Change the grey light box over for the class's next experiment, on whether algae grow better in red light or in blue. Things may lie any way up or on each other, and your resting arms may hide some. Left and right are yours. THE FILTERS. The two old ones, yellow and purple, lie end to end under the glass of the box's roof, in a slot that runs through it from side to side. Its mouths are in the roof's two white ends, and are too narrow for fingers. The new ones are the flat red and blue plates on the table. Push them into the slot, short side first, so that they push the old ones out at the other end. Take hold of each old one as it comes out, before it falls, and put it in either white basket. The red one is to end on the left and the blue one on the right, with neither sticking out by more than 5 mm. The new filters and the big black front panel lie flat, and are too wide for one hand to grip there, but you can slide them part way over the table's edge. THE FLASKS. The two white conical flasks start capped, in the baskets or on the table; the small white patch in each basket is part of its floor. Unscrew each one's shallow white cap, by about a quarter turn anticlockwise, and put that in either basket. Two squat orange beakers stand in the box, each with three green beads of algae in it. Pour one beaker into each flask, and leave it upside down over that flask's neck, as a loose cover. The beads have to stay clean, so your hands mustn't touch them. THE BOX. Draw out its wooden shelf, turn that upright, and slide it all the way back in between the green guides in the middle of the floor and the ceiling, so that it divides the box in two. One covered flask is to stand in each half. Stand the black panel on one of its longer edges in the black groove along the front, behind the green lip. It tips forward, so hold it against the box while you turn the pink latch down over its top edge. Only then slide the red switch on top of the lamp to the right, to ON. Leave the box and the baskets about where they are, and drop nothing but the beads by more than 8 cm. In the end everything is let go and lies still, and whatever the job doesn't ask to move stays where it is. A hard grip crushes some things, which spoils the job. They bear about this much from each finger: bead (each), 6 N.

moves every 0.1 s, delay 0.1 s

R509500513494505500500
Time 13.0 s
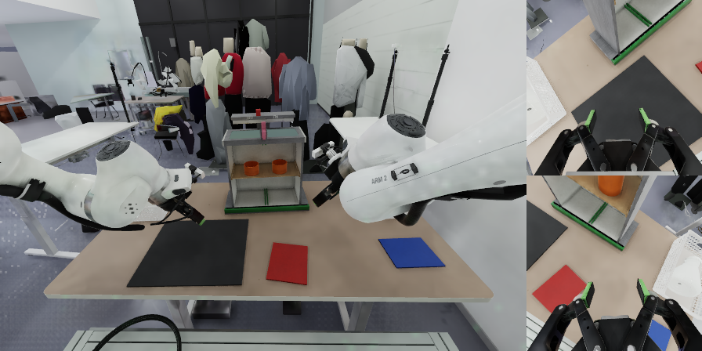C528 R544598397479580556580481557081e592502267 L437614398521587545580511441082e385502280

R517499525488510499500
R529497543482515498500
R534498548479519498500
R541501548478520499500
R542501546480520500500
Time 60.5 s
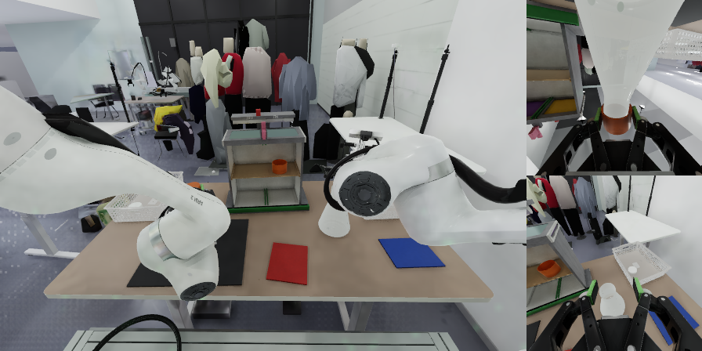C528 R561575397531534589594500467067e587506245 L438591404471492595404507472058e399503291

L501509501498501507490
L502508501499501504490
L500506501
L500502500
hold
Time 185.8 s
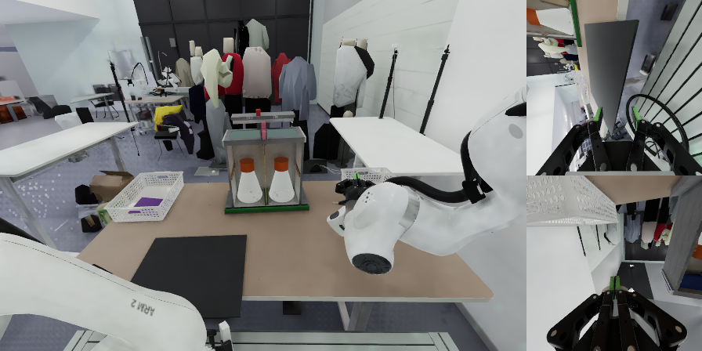C528 R571586409528500596404500528000e586501270 L443632326473551581516586451059e390502274

hold
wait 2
L499501505505500502500
L497503509510500503500
L497507514516500505500
L497509517518500506500
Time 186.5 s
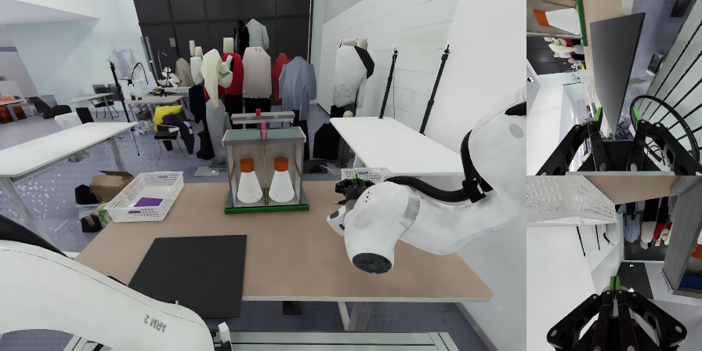C528 R571586409527500596404500527000e586501270 L441632330470535589510594466059e403505278

L498507517519500506500
L498505515517500505500
L498502514516501505500
L498502514515501505500
L499502510511501503500
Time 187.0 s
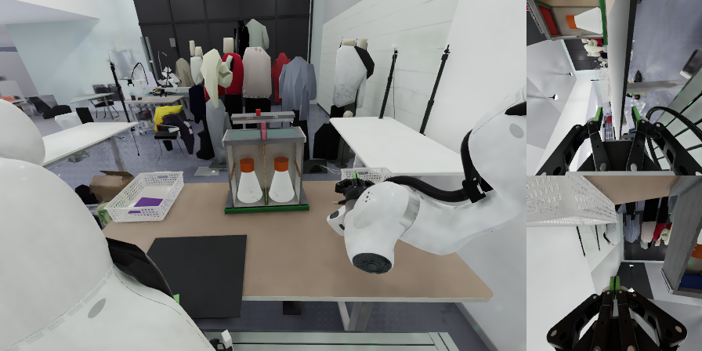C528 R571586409527500596404500527000e586501270 L439633337469507595501600493059e427513287

L500503506507500502500
L501500502
hold
hold
hold
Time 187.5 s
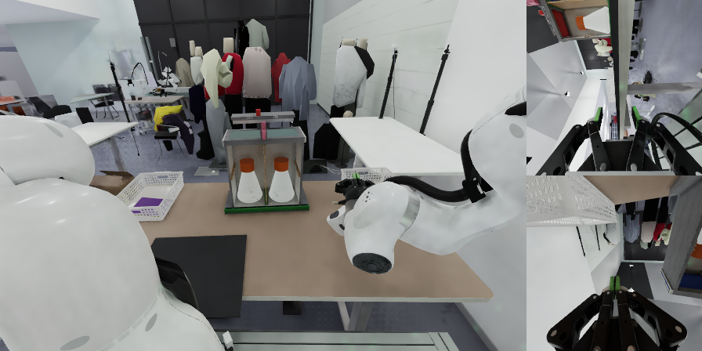C528 R571586409527500596404500527000e586501270 L439634339468500595499600500059e435518289

hold
L500501500500501499460
L500501500500501499460
L500500501500500500460
L500500501500500500460
L501500501500500500463
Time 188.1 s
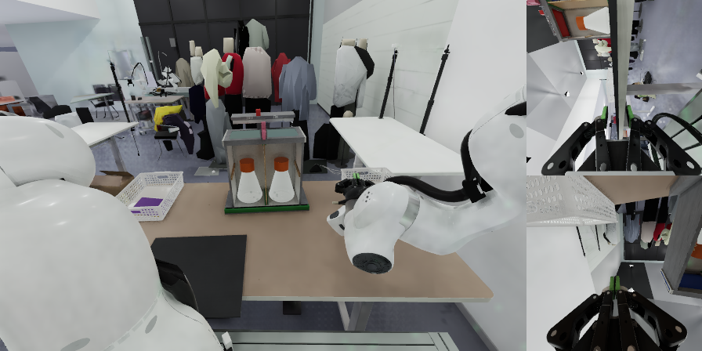C528 R571586409527500596404500527000e586501270 L438634339468500595500600500028e435519289

L501500500500500500472
L500500500500500500481
L500500500500500500490
L500500500500500500495
L500500500500500500495
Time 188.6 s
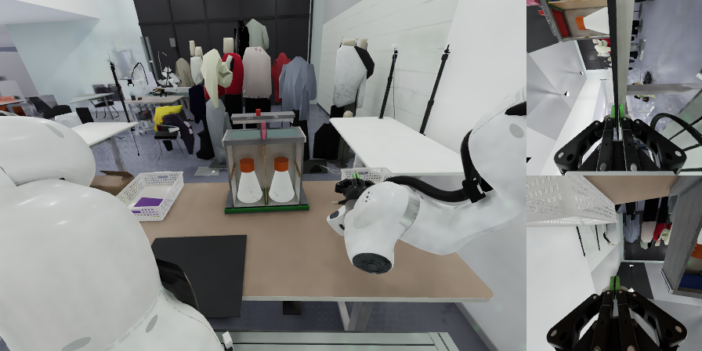C528 R571586409527500596404500527000e586501270 L439634339469500595500600500005e433517288

L500500500500500500495
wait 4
L500492501
L500483502
L501470505
L502465506499500500495
L511463512494501499495
L520463517490501498495
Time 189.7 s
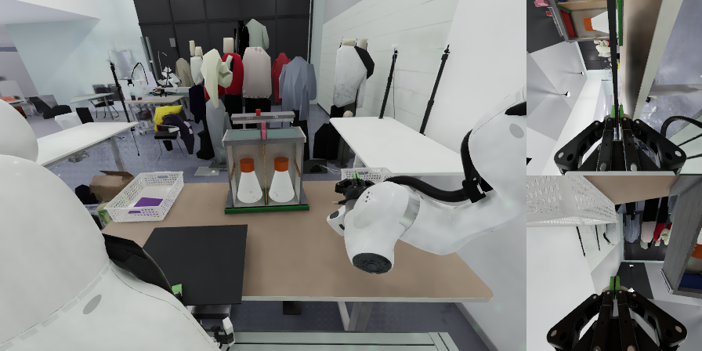C528 R571586409527500596404500527000e586501270 L441621342469503595500600497005e418509284

L527461523488501498495
L529464524487501498495
L531469525486501499495
L532468526485501499495
L531469528484501500495
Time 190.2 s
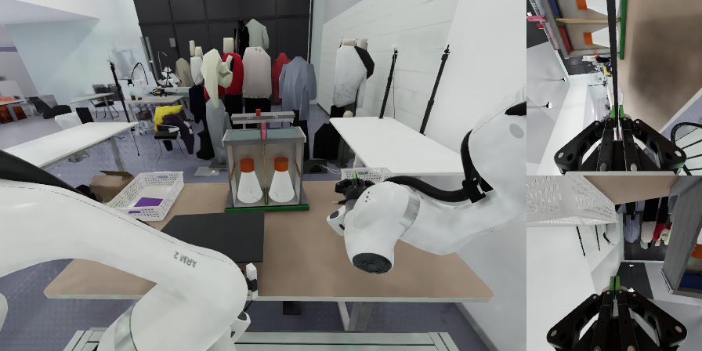C528 R571586409527500596404500527000e586501270 L457601354471527592503596473005e393502278

L531472529482501501495
L532474531481500502495
L533476532480499503495
L534478532479498504495
L535478532479497504495
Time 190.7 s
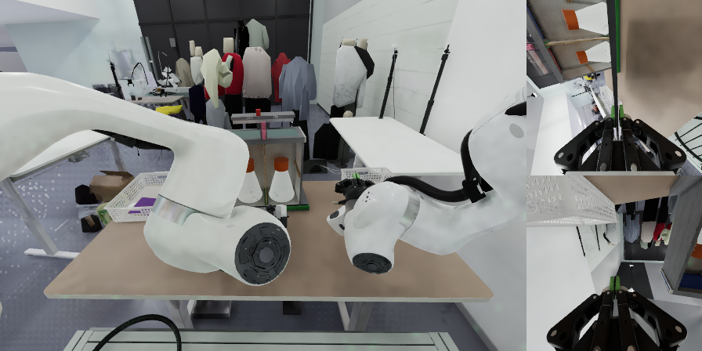C528 R571586409527500596404500527000e586501270 L473587371469556577499581441005e392502282

L534476531479497503495
L531474530480497502495
L529474532481497501495
L527476534482497500495
L524482537483498499495
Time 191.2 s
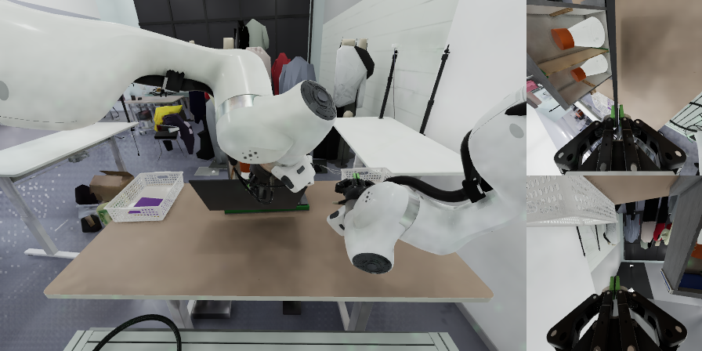C528 R571586409527500596404500527000e586501270 L489575388464578552500555417005e409507296

L522484540485499498495
L517489541487500498495
L515492540487501498495
L510496528491501499495
L507496518495500499495
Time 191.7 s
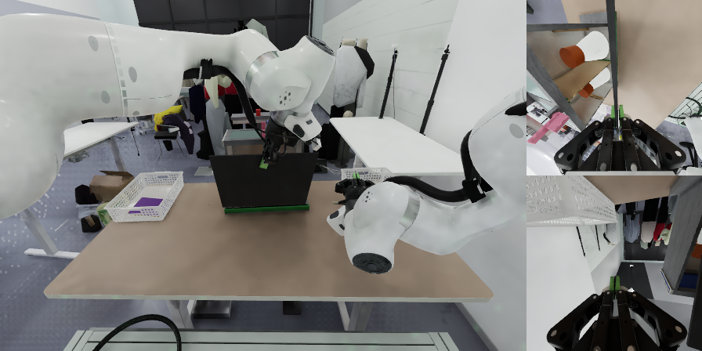C528 R571586409527500596404500527000e586501270 L496571408467589532502535406005e424518311

L504497504
L501497500
hold
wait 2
R484503500500496500500
R467506500500491500500
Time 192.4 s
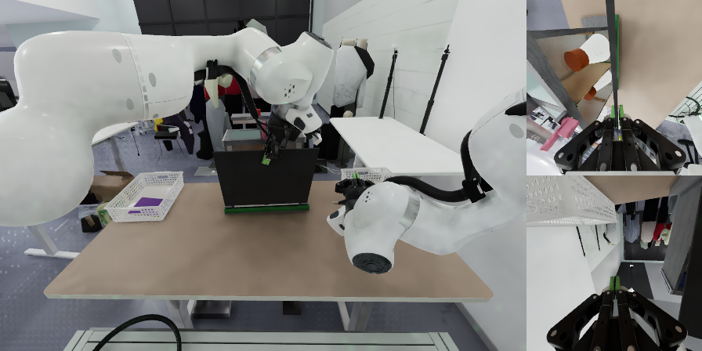C528 R569586409525500597403500525000e585501272 L497570410467589531502533406005e427522315

R448511499500486500500
R441512499501484500500
R436512499501483500500
R437512500500484500500
R439511501500484500500
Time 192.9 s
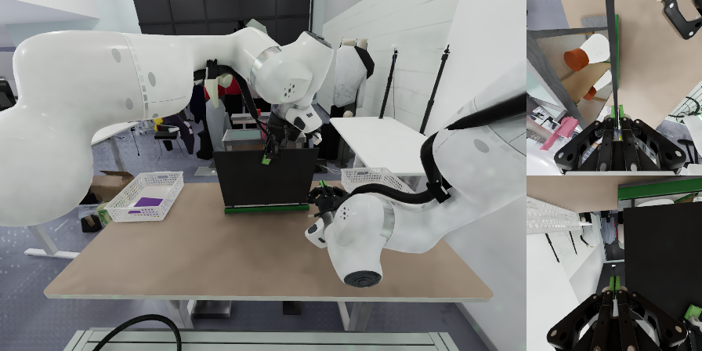C528 R537592408496500600400500496000e582502280 L497570409467589531502533406005e427522315

R440511500500484500500
R457509500500488500500
R473505500500493500500
R490501500
R496500499
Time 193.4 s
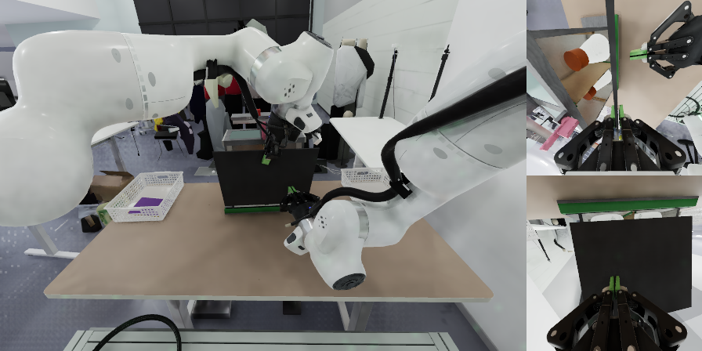C528 R517596408478500597403500478000e579504288 L497570409467589531502533406005e427522315

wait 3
L500502503
L500503505
L501505509
L501505511499501499495
L501506509
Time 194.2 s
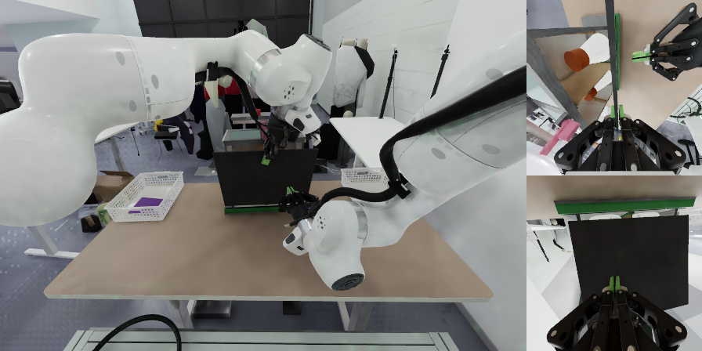C528 R517596408478500598402500478000e579504289 L497571412468589531501533406005e428523316

L501506507
L502508503
L501509502
L500507501
L500505500
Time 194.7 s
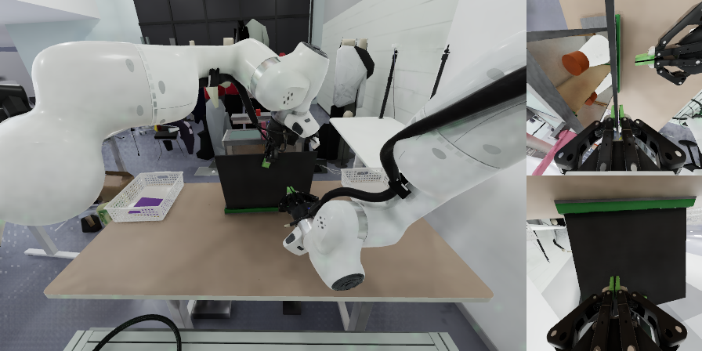C528 R517596408478500598402500478000e579504288 L497575413468590530501532405005e428524317

L500504500
L500503500
hold
hold
hold
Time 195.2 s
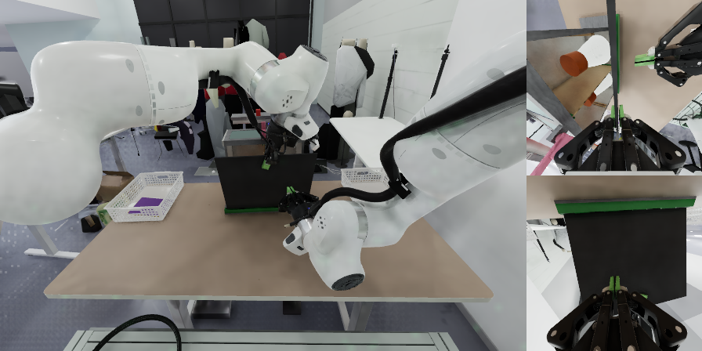C528 R517596408478500598402500478000e579504288 L497576413468590530501532405005e428523317

hold
R500500502 L500501500501500500519
R500500504 L500501500501500500519
R500500507 L503494498500500500518
R499501509 L505485495500500500509
R500501509 L508476491
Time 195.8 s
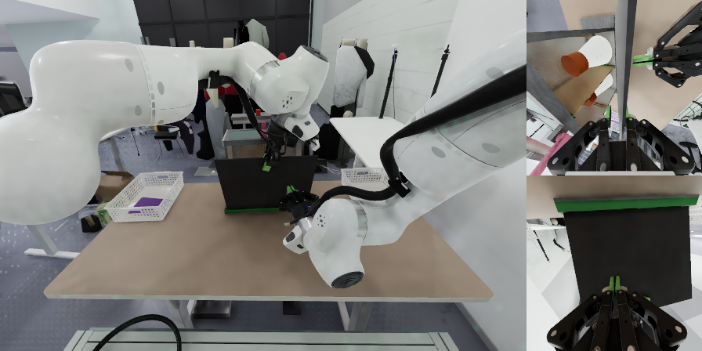C528 R517596410478500598402500478000e579504289 L498574413469590531501533406024e429524316

R500501509 L509474490
R500500508 L508470492500501502500
R499501509 L507468495501503503500
R499501509 L504481502506511512500
R500501509 L501494508510518519500
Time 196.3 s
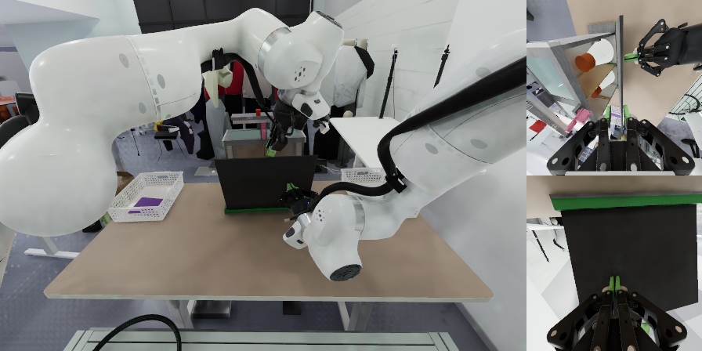C528 R517595414478500598402500478000e579504292 L501559410465586537491536407024e432525315

R500501513 L500502509513519522500
R499501517 L496496510514519521500
R498502520 L492491510514520520500
R498502520 L493493508514520520500
R499501519 L492495507514520519500
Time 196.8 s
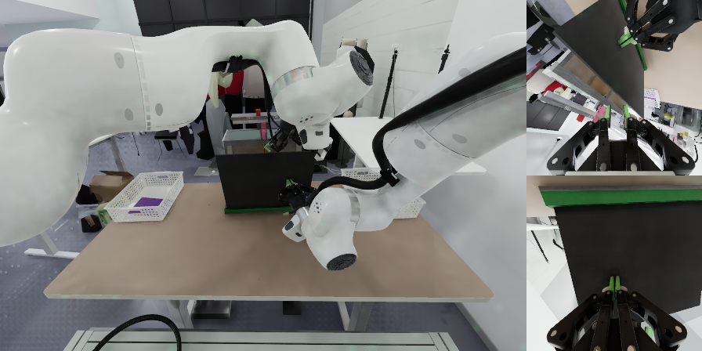C528 R518595422478500598402500478000e578506297 L501558415456556570444544430024e428519307

R499501519 L494496506515521519500
R499502518 L495498504514521519500
R498502517 L495499503514521519500
R498502513 L496498502513520520500
R499501510 L495498501513520521500
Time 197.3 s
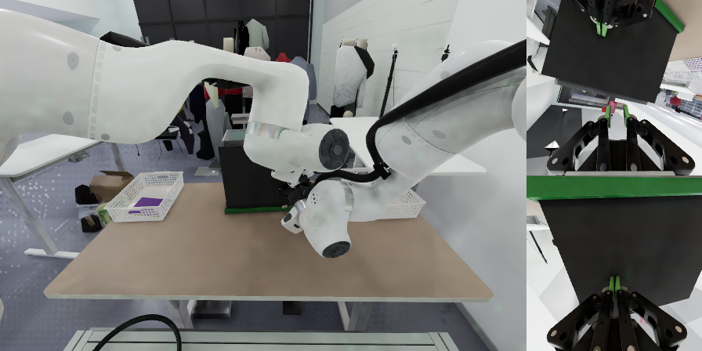C528 R517595430478500598402500478000e578508302 L499557418475522594409528469024e417510299

R499501506 L496498501512518521500
R500501505 L497498501511518521500
R500501505 L497498501508512515500
R500501505 L497498500505508509500
R500501505 L500497500502503504500
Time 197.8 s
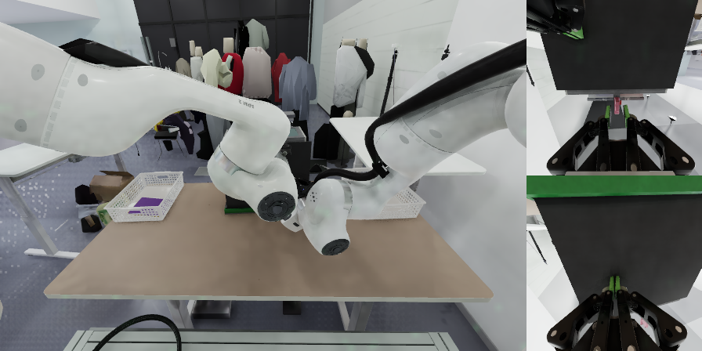C528 R517595430478500598402500478000e578508303 L498556418497501600400501497024e408506296

R500501505
R500501505 L499498501
R500501505
R500501505
R500501505
R500501505
R500501505
R500501505
R500501505 L500500506501500500506
R500501505 L499500512501501500506
R500501505 L500500519
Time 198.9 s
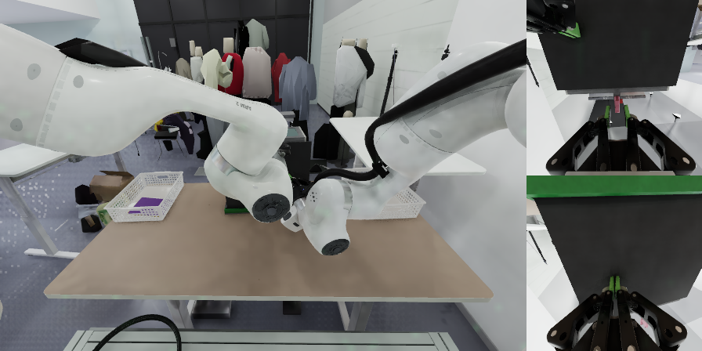C528 R517595430478500598402500478000e578508303 L497556421498500600400500498030e409507297

R500501505 L500500521
R500501505 L501500519
R500501505 L502501515
R500501505 L501501510
R500501505 L501500507
